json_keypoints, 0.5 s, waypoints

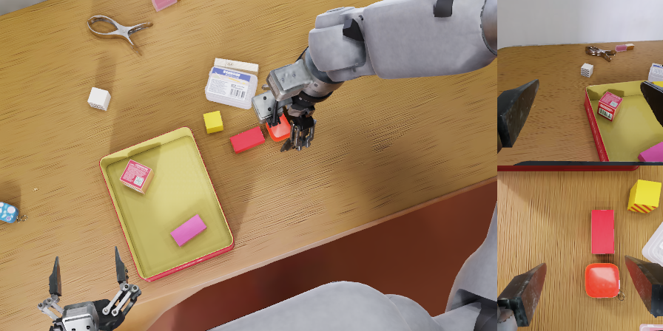R 414 -142 91, -5 33 -94, 99 14 0, 73. L 295 208 223, 95 -17 -26, -17 -99 1, 88. Camera 98 20 1299, 22 -8 -97, -34 -94 0
{"right": {"points": [419.5, -182.1, 204.0, 367.5, -148.5, 91.1, 459.9, -135.7, 90.9]}, "left": {"points": [181.0, 228.0, 254.5, 285.9, 154.9, 223.4, 304.1, 261.5, 222.1]}}

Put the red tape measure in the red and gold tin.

{"right": {"points": [436.9, -214.1, 181.5, 386.2, -178.0, 68.8, 479.2, -168.9, 68.5]}}
